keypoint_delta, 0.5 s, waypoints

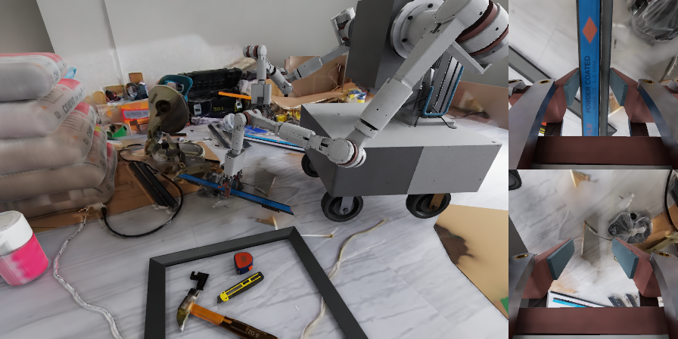R 30 393 1099, -1 100 -9, -99 0 12, 56. L -94 574 842, -15 98 11, 51 -2 86, 40. Camera 733, 0 49 87, 100 0 0

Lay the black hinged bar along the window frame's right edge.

R500500500504500500495500501 L485568451462500444525498507
